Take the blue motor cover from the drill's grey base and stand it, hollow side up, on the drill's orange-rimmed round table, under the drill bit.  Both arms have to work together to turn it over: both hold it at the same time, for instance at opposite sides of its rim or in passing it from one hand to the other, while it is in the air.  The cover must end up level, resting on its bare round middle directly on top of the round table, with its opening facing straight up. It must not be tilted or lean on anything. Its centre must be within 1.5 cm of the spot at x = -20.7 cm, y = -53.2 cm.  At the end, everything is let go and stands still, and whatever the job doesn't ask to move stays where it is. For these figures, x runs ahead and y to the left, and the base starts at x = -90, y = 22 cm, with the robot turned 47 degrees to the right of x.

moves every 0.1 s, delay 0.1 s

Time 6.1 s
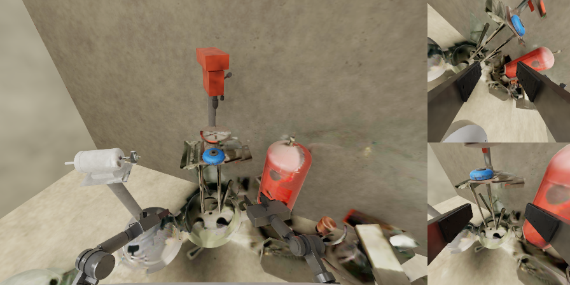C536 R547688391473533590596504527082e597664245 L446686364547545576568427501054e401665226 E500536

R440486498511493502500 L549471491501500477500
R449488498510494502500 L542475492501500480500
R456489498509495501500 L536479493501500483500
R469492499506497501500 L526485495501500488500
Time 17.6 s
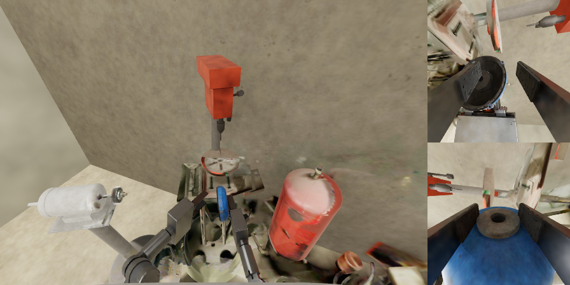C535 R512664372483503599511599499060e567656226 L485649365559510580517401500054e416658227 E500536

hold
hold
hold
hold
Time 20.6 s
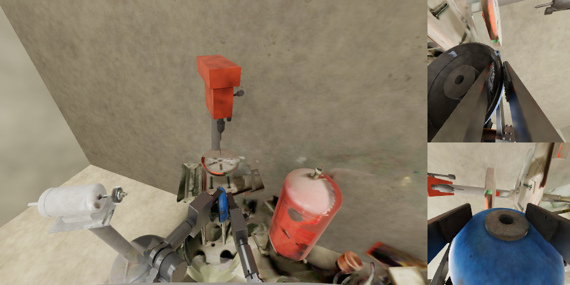C535 R512663371483502599510599500084e568656226 L502649371559512580518402501012e426656236 E500536

R525500494 L502483499505505509490
R531501489 L502476499506506512490
R530504482 L503469501508507515490e463505544
R528505478 L503466502509508517490e456502559
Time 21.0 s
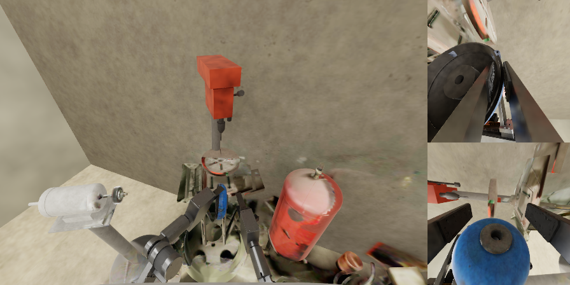C535 R523661368484501599510599501084e575657221 L503642370564516576532406493012e420657244 E500536

R522505477 L503466506512510520490
R517505479 L506467508511510520490
R511505485 L507472512511510521490
R508504489 L509473516512511521490e477471573
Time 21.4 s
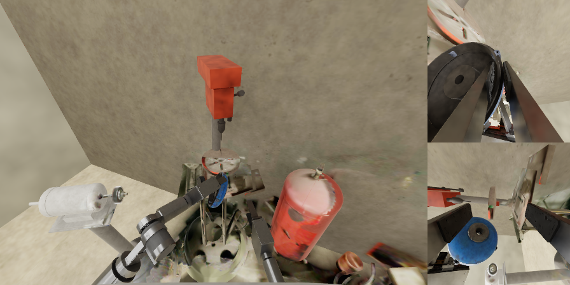C535 R532663360484501599510599501084e584657213 L505629373568525569555421473012e405654271 E500536

R503502494 L509480519512510520490
R500501498 L509484522511510520490
L509490525511510520490
L509494527512510520490e499465542
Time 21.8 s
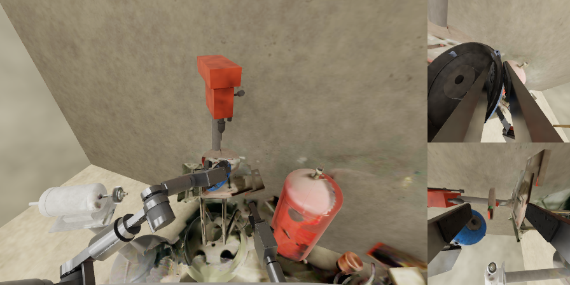C535 R533663358484501599510599501084e586656211 L510623380570535562569446452012e398640298 E500536

L509500528511510521490e506467535
L509503526510510520490
L507507527511510520490
L507510528512510520490e512475520
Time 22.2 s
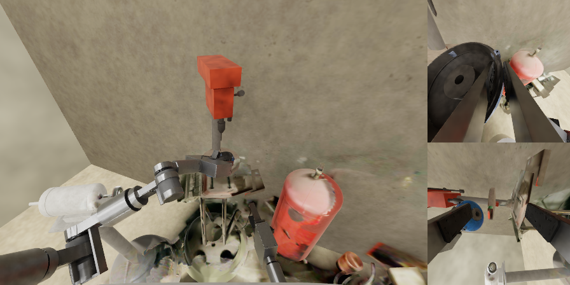C535 R533663358484501599510600501084e586656211 L513625391567547557572476435012e398625314 E500536

L505514529512511521490e518480514
L506516527511511520490
L504516525509509518490
L502514524508508515490e518488506
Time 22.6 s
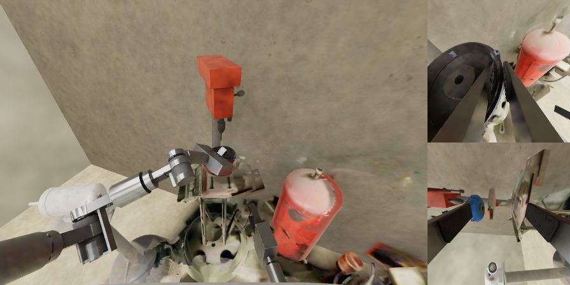C535 R533663358484501599510600501084e586656211 L515633403560558555563508423012e403615322 E500536

L501511519507506510490e519501498
L502510514505503507490
L501507511503502504490
L500502508
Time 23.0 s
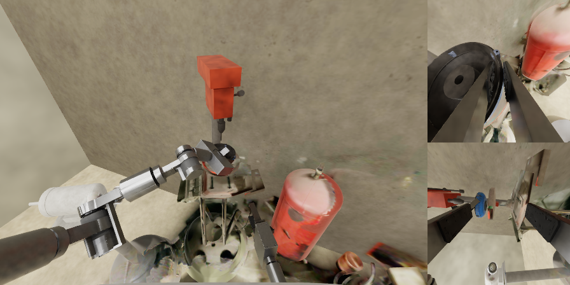C535 R533663358484501599510600501084e586656211 L516639410556561556556522420012e408612323 E500536

L500500504e508505496
Le507505496
hold
hold
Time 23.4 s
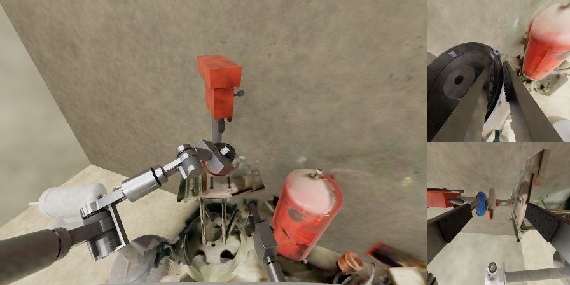C535 R533663358484501599510600501084e586656211 L516639411556561556556522420012e410613323 E500536

hold
hold
L501500501
L501502501500500501490
L500503502
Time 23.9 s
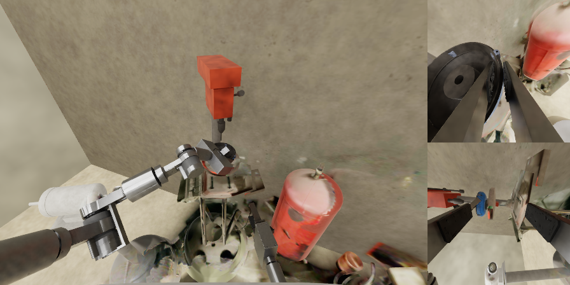C535 R533663358484501599510600501084e586656211 L516639412556561556555523420012e410612323 E500536

L501503502499500501490
L501503501
L501502501e507503497
L501502502e507503497
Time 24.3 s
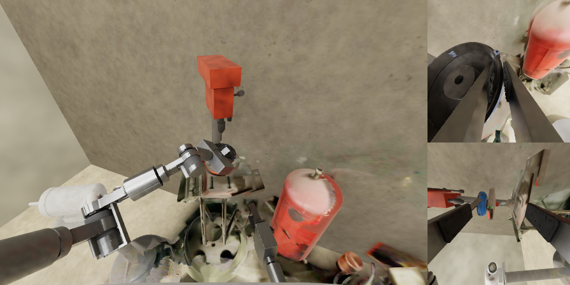C535 R533663358484501599510600501084e586656211 L516640412555562555555523420012e411612323 E500536

L502503501499501501490
L501503501
L500502501
L500502501
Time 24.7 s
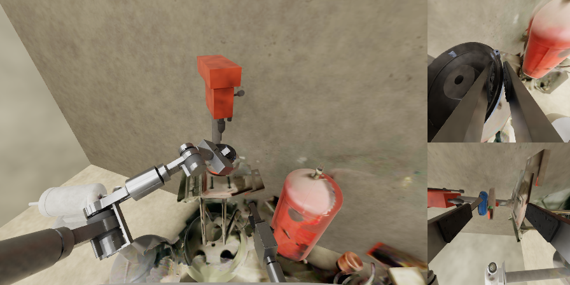C535 R533663358484501599510600500084e586656211 L517642413555563554554523419012e413612322 E500536

L500503501
L500503500
L501503499
L500503500
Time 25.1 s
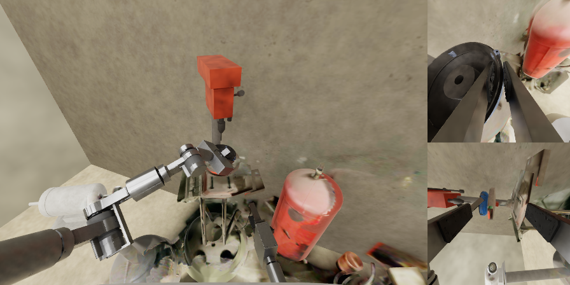C535 R533663358484501599510600500084e586656211 L516643413555563555554523419012e413612322 E500536

L500504500
L500504500
L499504500
L500505500
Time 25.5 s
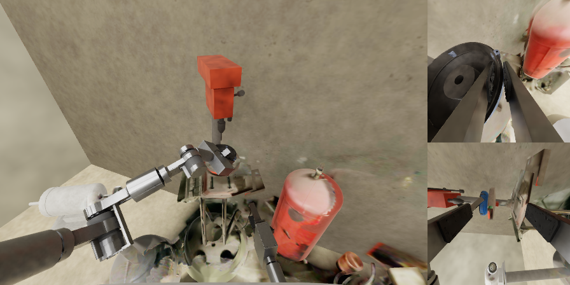C535 R533663358484501599510600500084e586656211 L517643413556562555554523419012e413613322 E500536

L500506500
L500500500
L500500500
L500502500
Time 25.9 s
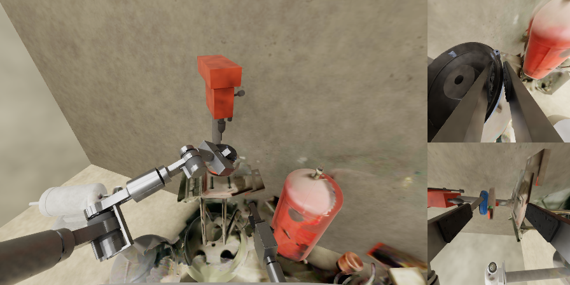C535 R533663358484501599510600500084e586656211 L517643413556562555554524419012e413613322 E500536

L499502500
L499502499
L499502499500500500532
L500502500500500500532
L500502500499499500521
L499502499
